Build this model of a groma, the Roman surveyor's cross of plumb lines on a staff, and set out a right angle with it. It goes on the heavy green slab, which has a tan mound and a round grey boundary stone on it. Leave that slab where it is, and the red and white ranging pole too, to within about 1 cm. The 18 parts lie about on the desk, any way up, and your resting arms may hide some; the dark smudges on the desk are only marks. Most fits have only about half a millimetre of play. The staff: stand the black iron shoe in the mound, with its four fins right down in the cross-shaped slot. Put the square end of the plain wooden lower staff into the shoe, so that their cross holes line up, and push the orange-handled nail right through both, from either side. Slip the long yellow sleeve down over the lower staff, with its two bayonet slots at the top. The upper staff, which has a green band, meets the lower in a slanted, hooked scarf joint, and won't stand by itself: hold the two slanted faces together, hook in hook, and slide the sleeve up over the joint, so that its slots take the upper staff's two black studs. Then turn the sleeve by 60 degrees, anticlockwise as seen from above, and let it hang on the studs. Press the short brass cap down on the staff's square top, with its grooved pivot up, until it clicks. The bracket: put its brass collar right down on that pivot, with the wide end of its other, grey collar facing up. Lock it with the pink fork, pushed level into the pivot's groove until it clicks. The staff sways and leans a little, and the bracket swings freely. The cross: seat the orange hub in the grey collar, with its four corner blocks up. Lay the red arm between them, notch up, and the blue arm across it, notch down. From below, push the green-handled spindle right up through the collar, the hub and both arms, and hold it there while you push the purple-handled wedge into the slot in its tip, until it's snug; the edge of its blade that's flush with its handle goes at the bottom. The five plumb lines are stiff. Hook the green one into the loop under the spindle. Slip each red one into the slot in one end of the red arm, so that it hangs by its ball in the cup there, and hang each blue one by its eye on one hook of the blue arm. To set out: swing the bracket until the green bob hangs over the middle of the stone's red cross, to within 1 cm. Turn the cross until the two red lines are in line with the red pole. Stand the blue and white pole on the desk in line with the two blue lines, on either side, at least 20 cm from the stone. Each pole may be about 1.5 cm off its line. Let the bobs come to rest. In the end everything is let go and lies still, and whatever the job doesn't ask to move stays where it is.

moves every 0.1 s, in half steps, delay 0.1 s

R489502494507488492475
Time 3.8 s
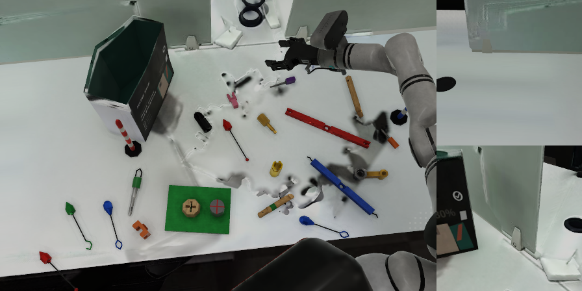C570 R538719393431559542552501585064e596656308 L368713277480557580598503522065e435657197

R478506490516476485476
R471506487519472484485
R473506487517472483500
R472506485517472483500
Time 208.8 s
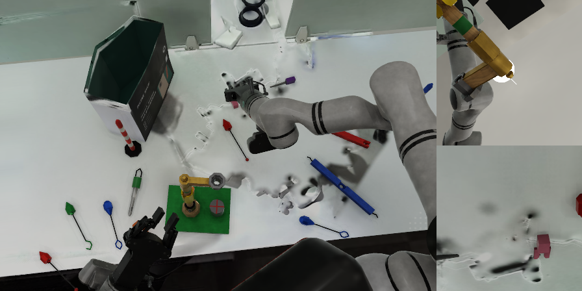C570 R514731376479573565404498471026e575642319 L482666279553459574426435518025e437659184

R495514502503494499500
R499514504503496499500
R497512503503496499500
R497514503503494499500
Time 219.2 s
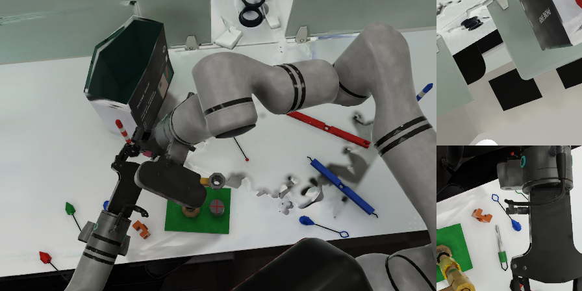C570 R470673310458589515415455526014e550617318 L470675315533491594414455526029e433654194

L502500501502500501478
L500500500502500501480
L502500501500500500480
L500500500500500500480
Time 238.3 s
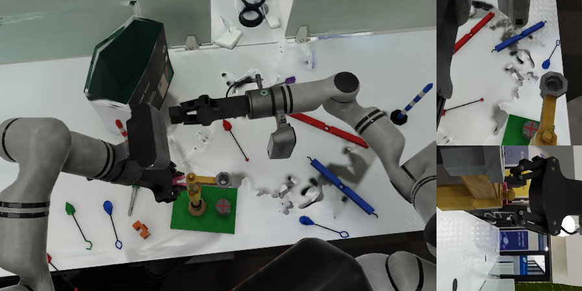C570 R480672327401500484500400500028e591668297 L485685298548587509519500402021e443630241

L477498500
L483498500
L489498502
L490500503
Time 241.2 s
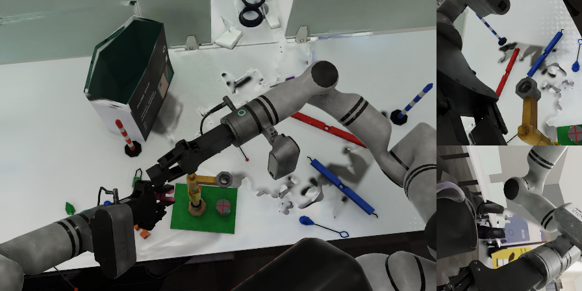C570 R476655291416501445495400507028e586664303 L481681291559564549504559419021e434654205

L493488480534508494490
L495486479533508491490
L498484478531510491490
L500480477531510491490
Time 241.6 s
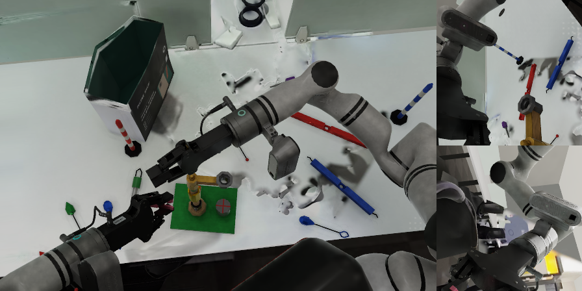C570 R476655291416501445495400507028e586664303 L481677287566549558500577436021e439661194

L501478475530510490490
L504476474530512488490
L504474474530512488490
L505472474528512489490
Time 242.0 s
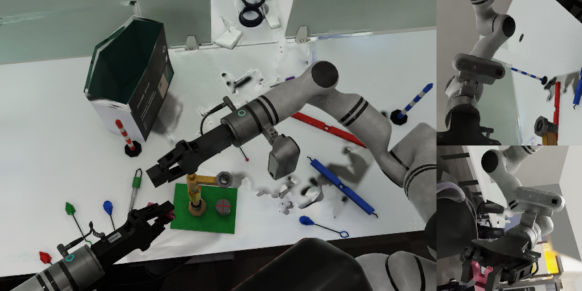C570 R476655291416501446494400507028e586664303 L483671281575526560500592460021e445667189

L504474478524510492490
L502478484519508494490
L501484487514506497490
L499488491511504498490
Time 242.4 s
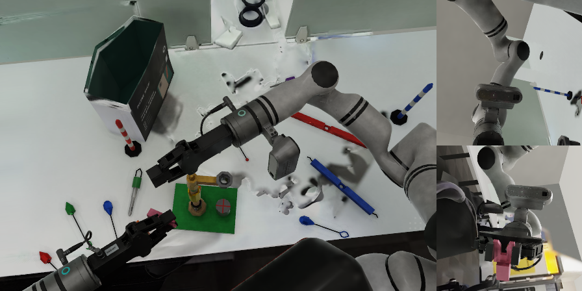C570 R476655291416501445494400507028e586664303 L485665277581511557503597477021e448669189

L500490494509504499490
L500492494507504498490
L498492493509504499490
L498492493509502499490
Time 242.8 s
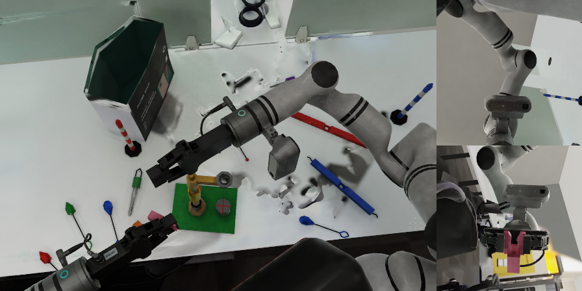C570 R476655291416501446494400507028e586664303 L485662275583505555504599484021e449670190

L500492496507502498490
hold
L496502500
L496504500
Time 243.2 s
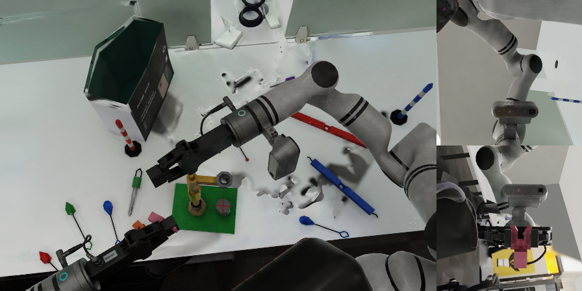C570 R476655291416501446494400507028e586664303 L486660274584502554505599489021e449670190

L496504500
L496504500
L496504500
L496504500
L496504500
L496504500
L497504501
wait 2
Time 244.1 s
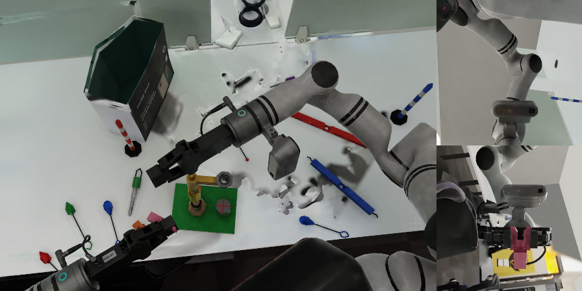C570 R476655291416501446494400507028e586665303 L486660274584502554505599489021e449670190

hold
R509514476498500499500
R517526455496500499500
R518528451
R512518468496500500500
R497510473
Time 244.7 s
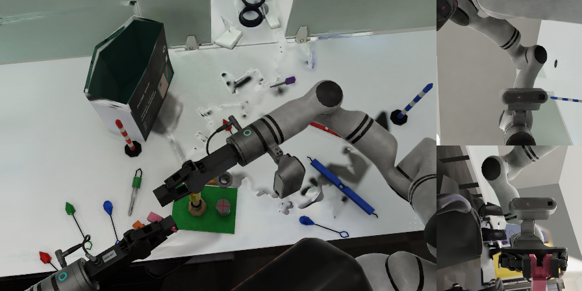C570 R479659284416501445493401509028e590668298 L486661274584502554505599489021e449670191

R488506474
R488504476
R492504482
R493502485
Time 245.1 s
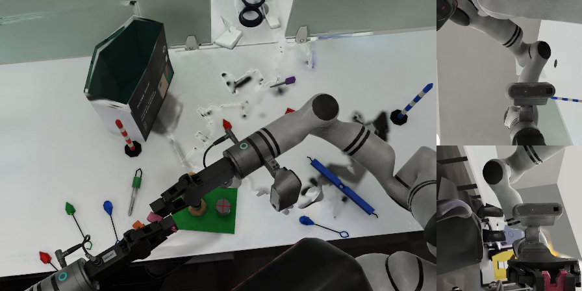C570 R478661279416500445493401510028e589670294 L485661274584502554505599489021e449670191

R494502487
R492500488
R489498489
R489498489
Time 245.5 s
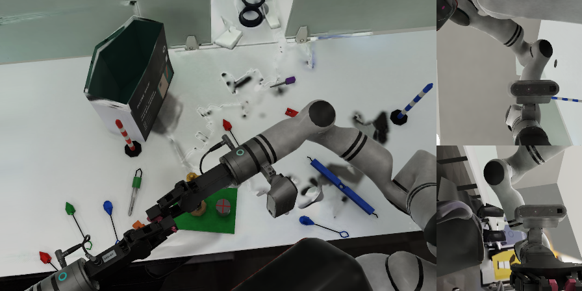C570 R476662276416500446493401511028e589671293 L485661274584502554505599489021e449670191

R492498493
R497496497500500500471
R499496497500500500471
R501498498500500500484
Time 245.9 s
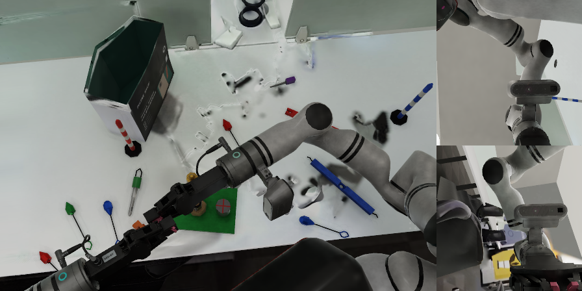C570 R474662275416500446493401511015e588672293 L485661274584502554505599489021e449670191

R501500498500500500487
R501500498500500500487
R501498498500500500487
hold
hold
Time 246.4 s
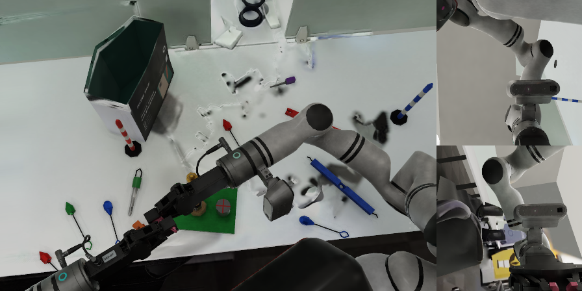C570 R474662275416500446493401511014e588672293 L486661274584502554505599489021e449670191

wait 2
L500500500500500500516
L500500500500500500516
L500500500500500500512
hold
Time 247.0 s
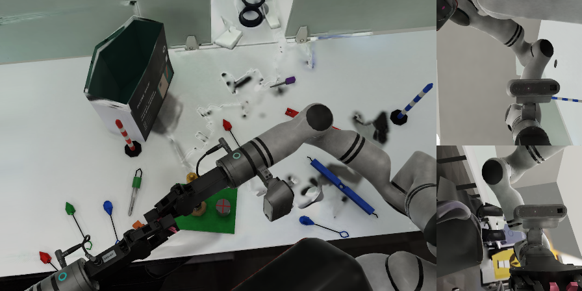C570 R474662275416500446493401511014e588672292 L485661274584502554505599489033e449670191

hold
hold
L483500489
L465498478
L459498474
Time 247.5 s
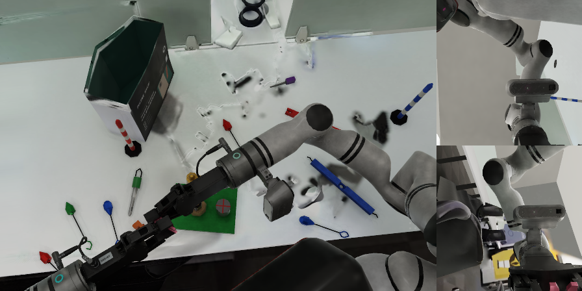C570 R474662275416500446493401511014e588672292 L484661273584502554505599489035e448670190

L461498472
R499504502510494502490 L461524483504492495510
R498510506519490501490 L462550492508484490510
R497510507521490501490 L466562494507482488506
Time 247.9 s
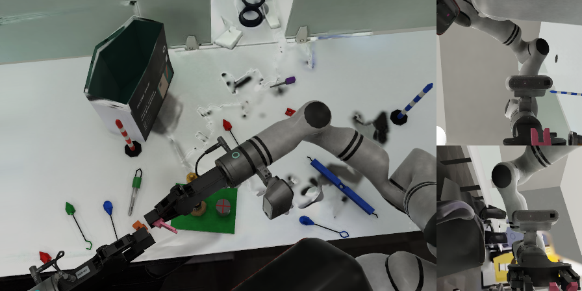C570 R475662275417501444494401508014e587671294 L475662269583500556505599492038e446667188

R499506504513494501490 L482536495504488491500
R497506503515494499490 L484536498502488488500
R497510507521490501490 L476552502506482485500
R496510509521490501490 L476558502503482482500
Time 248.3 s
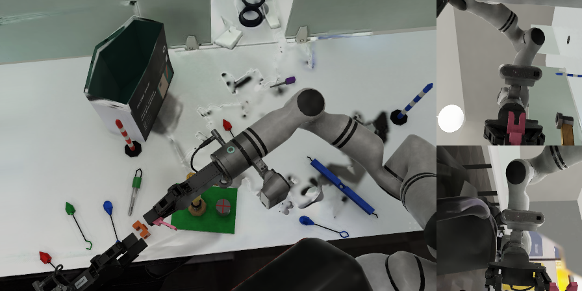C570 R474664276421509440495400493014e584667300 L469674269574491566514599498044e451671187

R497512507525490501490 L485558505500480478500
R495514507532486501490 L489562511497478475500
R497510507519490501490 L495540509496486481500
R497508507521490501490 L502536511494488481500
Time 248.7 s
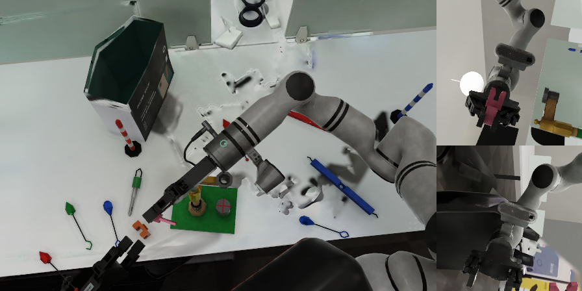C570 R473667277426519436497403475014e579662306 L465687270562482576528596500044e454673189

R496514509530488501490 L502548518492480476500
R494514511533486502490 L512558519486480469500
R496516511533484502490 L514554518484480470500
R496516509534484500490 L516550519484480470500
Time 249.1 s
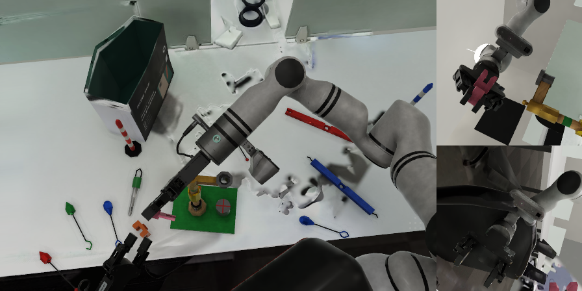C570 R472669279430529434502409458014e575658310 L466695273550478584543590498044e458675192

R496516509534484500490 L517550517483480472500
R496516509533484502490 L521548517481482471500
R496518511533486502490 L524546516478482473500
R496518511533486502490 L527546514478484473500
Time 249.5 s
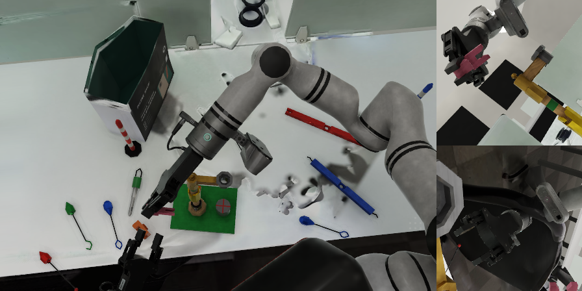C570 R472672281438546436510424435014e569650315 L470707277532483593563577493044e472679188

R496516511533484502490 L525544514478484474500e568502468
R496514511534484500490 L525542514476484474500e562496460
R496516511534486500490 L519540512476482474500
R496516511533484502490e476480502 L518538513475484476500
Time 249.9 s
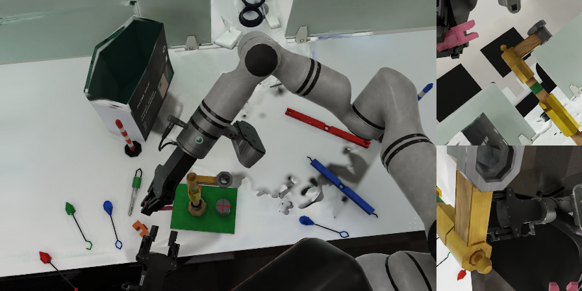C570 R471676283445560443519442421014e564643317 L475716280519495598578562488044e486680181

R496514511533484502490e476482502 L518534513475484476500
R495514509533484502490 L518534513474486477500
R495514507533484502490 L518532513472486477500
R496514511533486502490 L518528515472486477500
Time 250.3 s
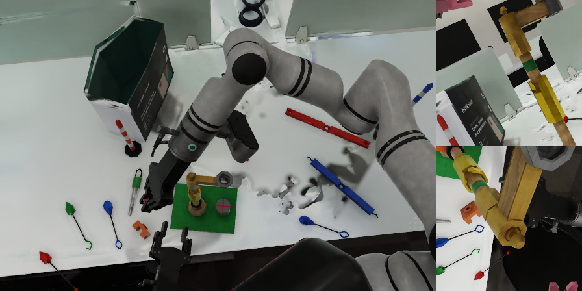C570 R470679285450572453530463412014e560639318 L480724284510511599589544486044e494677174

R496514511535484503490 L517528517472488479500e503488469
R493514512535484503490 L517526517471490480500e478492468
R493512512533484504490 L514526514471490480500
R493512512533484504490 L514524518473490481500
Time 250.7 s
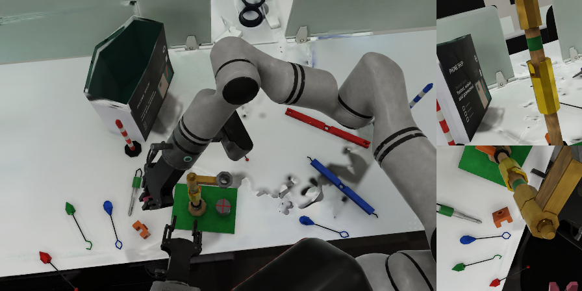C570 R469682287453582466541486410014e556635318 L484729288506530595596524487044e493675170

R493512512533486502490 L516520521472492483500
R493506506521492501490 L514522525472494483500e316500552
R497500503506498502490 L508524529473496487500
L503514520483496494500
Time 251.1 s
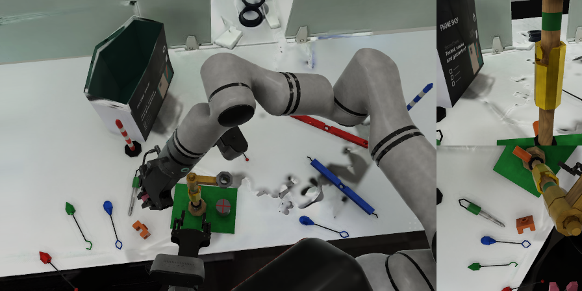C570 R468684288454586477548503413014e554632318 L488735293506549587599505491044e470675173

L507506522495500496500
L505514521
L506512524497500497500
L509508523
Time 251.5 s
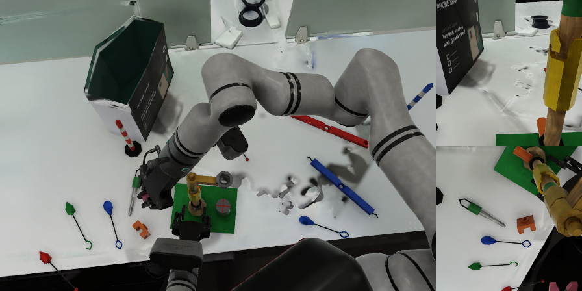C570 R468684289454586477548503413014e554632318 L489738297506554584600502492044e461675183

L506508517
L506506513499498497500
L506506513
L503506514
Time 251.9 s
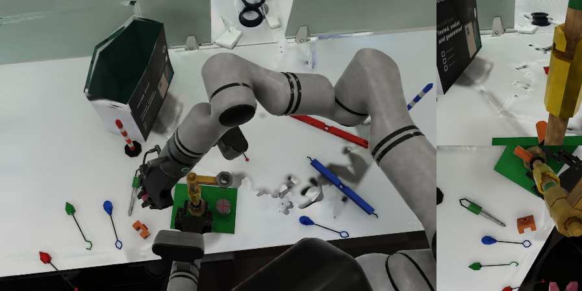C570 R468684289454586477548503413014e554632318 L490739300506555583600501492044e461676187

L503506514
L505502510
L504500506501500498460
L503500503500500500460e493498506
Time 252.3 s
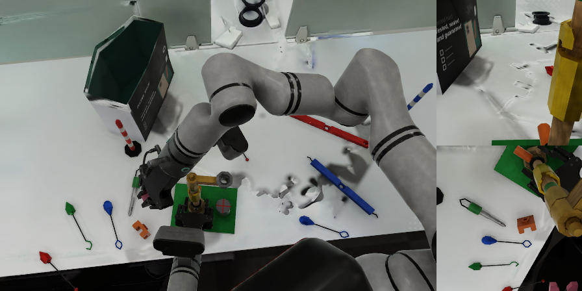C570 R468684289454586477548503412014e554632318 L490741302506555583600500492037e462677189

L501498503500500500469e493498506
L502498501500502500476
L502498501501502498476
L502498501500500500476
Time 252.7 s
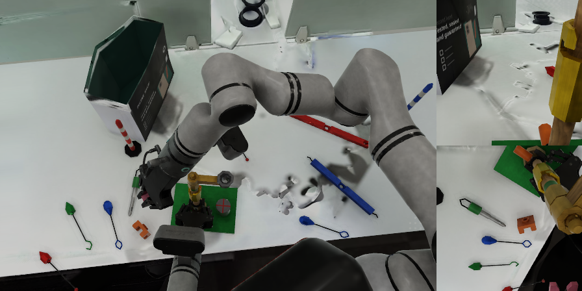C570 R468684289454586477548503412014e554632318 L490741302506555583600500492025e461676190

hold
hold
hold
hold
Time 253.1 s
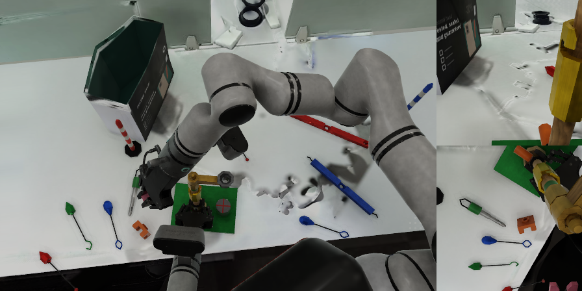C570 R468684289454586477548503412014e554632318 L490741302506555583600500492025e461676190

L496500499
L493500497
L491498496501498498490
L488500498
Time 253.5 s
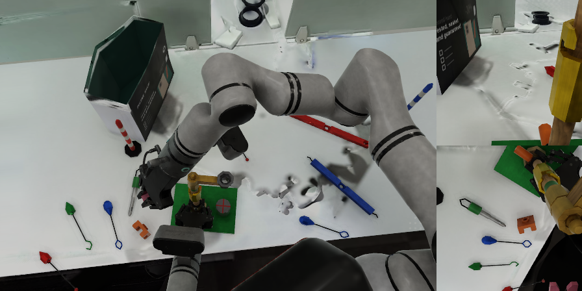C570 R468684289454586477548503412014e554632318 L490741302507555583600500492025e461676190

L485500499502496501490
L484500498
L482500497e489496500
L480500497500496500490e486494503
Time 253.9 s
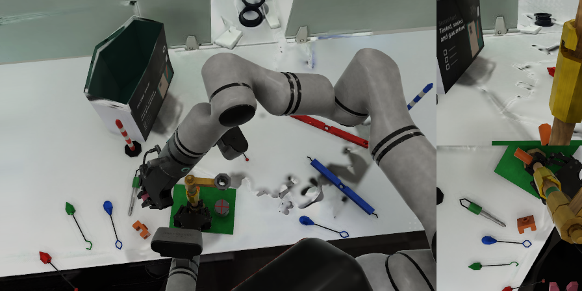C570 R468684289454586477548503412014e554632318 L489740301506554584600499493025e461676188

L482500497
L487502499
L491502501
L491500501
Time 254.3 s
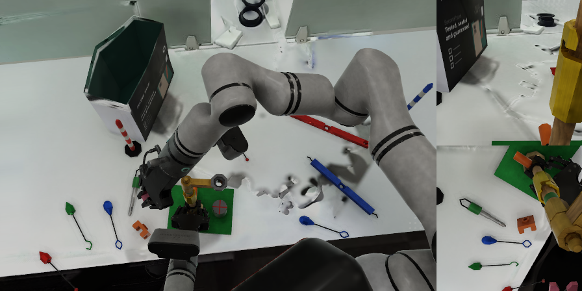C570 R468684289454586477548503412014e554632318 L487740301506554584600499494025e460676188

L491500501
L491502501
L491502501
L491500501
L491500501
L491502501
L491502501
L491500501
L489500500
L487500501
L485500501
L480500501499496502490
L480500501
L480500501
